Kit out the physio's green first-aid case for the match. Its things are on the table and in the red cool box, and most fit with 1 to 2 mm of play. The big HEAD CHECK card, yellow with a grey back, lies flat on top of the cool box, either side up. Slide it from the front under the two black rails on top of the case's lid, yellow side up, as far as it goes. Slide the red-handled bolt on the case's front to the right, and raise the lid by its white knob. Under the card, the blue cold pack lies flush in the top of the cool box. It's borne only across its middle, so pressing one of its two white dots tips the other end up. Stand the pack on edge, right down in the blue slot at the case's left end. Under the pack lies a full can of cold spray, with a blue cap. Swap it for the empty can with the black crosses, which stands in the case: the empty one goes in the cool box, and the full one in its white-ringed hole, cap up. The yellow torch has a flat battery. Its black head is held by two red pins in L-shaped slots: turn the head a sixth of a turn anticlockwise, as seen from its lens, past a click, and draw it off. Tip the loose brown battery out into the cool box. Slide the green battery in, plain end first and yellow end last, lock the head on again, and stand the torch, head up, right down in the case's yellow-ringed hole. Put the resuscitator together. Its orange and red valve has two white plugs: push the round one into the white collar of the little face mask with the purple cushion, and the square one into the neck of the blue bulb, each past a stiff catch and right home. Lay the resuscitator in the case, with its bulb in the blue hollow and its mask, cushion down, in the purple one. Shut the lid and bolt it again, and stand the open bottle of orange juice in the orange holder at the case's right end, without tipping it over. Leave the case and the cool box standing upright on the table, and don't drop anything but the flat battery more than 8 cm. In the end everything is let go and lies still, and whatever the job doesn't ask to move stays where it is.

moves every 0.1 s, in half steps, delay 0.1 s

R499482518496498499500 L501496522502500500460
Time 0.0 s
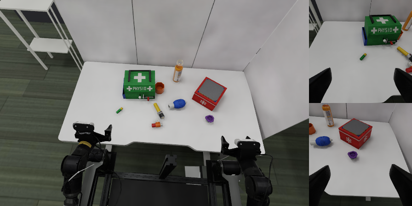C561 R593684305505553585600497496099 L438680321508556583600500490099

R501464536490498499500 L501492547502500500460
R499444573484496498500 L503490585504500501460
R499430601482494497500 L507488612508500501460
R496438623482494497500 L511496627510500501472
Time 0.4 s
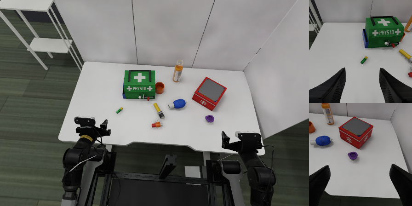C561 R593681309505558581600496497099 L438680327507556582600501491053

R494450635482494497500 L513504631512502502489
R495472639482496495500 L515518628512502502500
R495486641484496496500 L515530626512504504500
R493502641484496496500 L521544616512506502500
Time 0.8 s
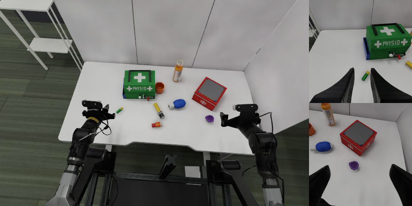C561 R592672331502569572600495502099 L440682350507553584599503490025

R489514640486494496500 L524554611512506502500
R487530638486494496500 L528568599514508500500
R488540634486494496500 L531578590514510498500
R487552629486494496500 L534580570513510496500
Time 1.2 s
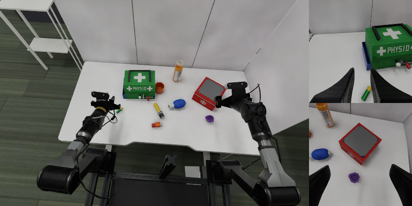C561 R590676353501577564600494505099 L444694367509551586599505487025

R485562625486494496500 L534580554513510496500
R482570619489492494500 L529562535511508496500
R481578612489492494500 L521544521511506496500
R482588605491492495500 L512522512507504497500
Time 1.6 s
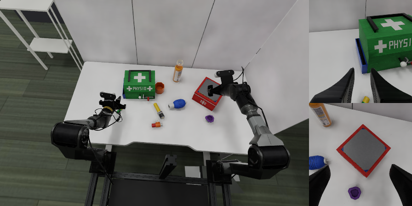C561 R587688372500584555599494508099 L449708375515548586598504481025

R483594599490492497500 L507508505
R483594584492494497500 L504502503
R485592573492494497500
R489574547496496497500
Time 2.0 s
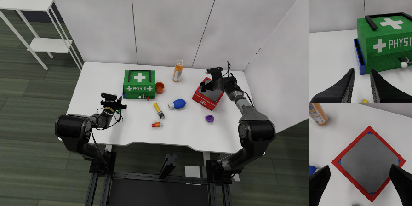C561 R584705386500588548599494512099 L450710376516546587598504480025

R496558530
R498530516
R501516508
R499510504
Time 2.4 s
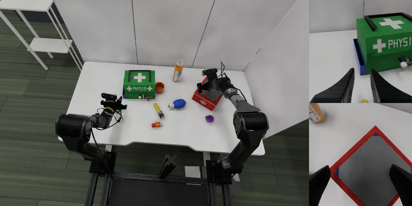C561 R583713391500588547599493514099 L450710376516546587598504480025

R500508502
R500508502
R502508502
R502508502
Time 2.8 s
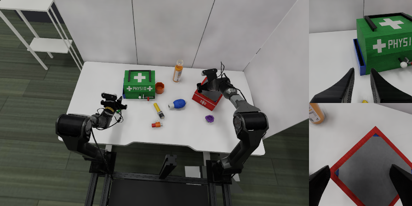C561 R583713391500588548599493514099 L450710376516546587598504480025

R500506502
hold
hold
hold
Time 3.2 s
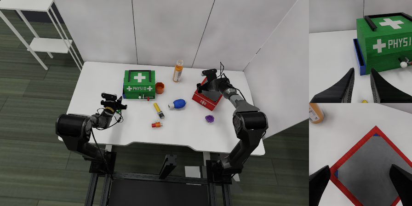C561 R583714391500588548599492514099 L450710376516546587598504480025

hold
R500506498
R501514496502502500500
R503520496
R504522499
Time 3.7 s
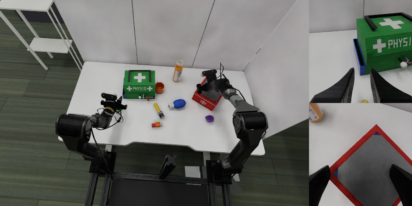C561 R583715391500588548599492513099 L450710376516546587598504480025

R506516503
R510512503
R518506505
R528502504
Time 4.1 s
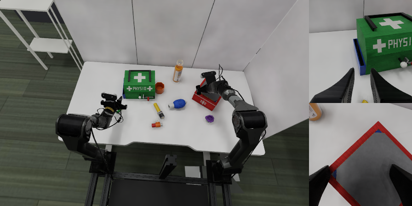C561 R583718391500588548599492513099 L450710376516546587598504480025

R538500504
R542500506
R543498509
R545496509
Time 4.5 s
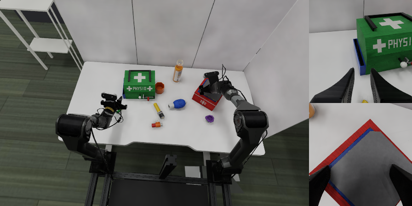C561 R588719391501588548599492514099 L450710376516546587598504480025

R545494511
R545494511
R545494511
R545494509
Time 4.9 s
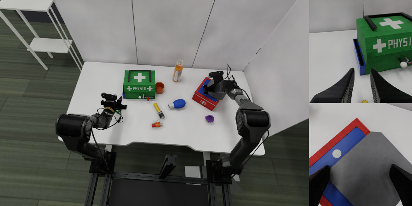C561 R595719393500588548599492514099 L450710376516546587598504480025

R534484505
R520472503
R521454505503500496500
R527440508507498491500
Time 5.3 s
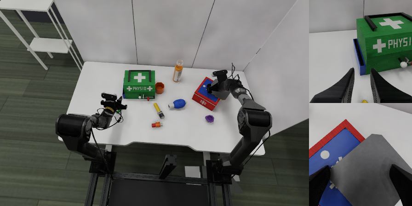C561 R600718394500588548599492513099 L450710376516546587598504480025

R562436517520488473500
R593434526531480454500
R609438529537472441500
R609442527536468437500
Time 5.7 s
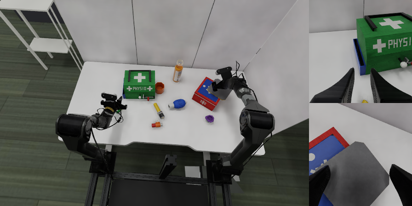C561 R609710397509582557595476518099 L450710376516546587598504480025

R598446519532464434500
R591446514530462432500
R576452505529458430500
R565456500527456427500
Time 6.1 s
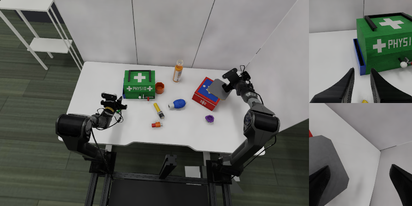C561 R626704401522565573575442530099 L450710376516546587598504480025

R548466491525452427500
R535472485523450429500
R512484474522446433500
R497496467520444434500
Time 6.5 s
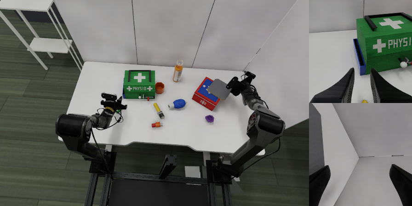C561 R633701401521547586538415537099 L450710376516546587598504480025

R477512454521442440500
R462524446520440446500
R449530438518444458500
R443530435519448466500
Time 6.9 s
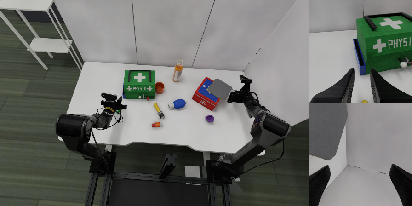C561 R628702394502532595497405533099 L450710376516546587598504480025

R450524444517460478500
R462516456514472486500
R482508475509486493500
R496502487505494497500
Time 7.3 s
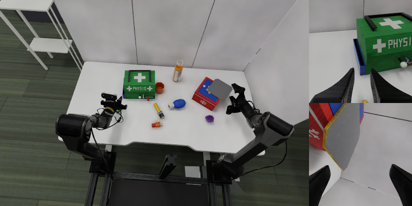C561 R619705386483525595480404522099 L450710376516546587598504480025

R505500495
R507500497
R508500499
R508500499
